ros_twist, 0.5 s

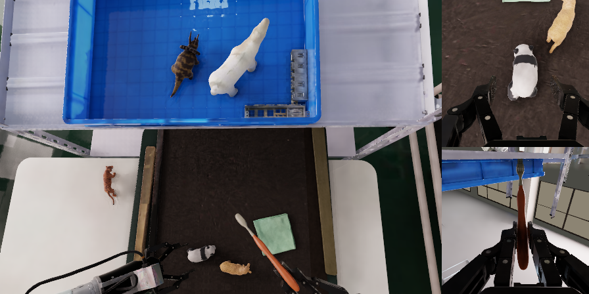R 351 -55 349, 68 73 9, -73 68 -8, 13. L 317 172 82, 30 -70 -65, -92 -38 -1, 65. Camera 446 8 895, 23 11 -97, 7 -99 -10

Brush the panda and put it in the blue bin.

right_twist: {linear: {x: 0.000, y: 0.000, z: 0.000}, angular: {x: 0.00, y: 0.00, z: 0.00}}
right_gripper: {position: 0.000}
left_twist: {linear: {x: 0.003, y: -0.006, z: -0.035}, angular: {x: 0.00, y: 0.00, z: 0.00}}
left_gripper: {position: 0.065}
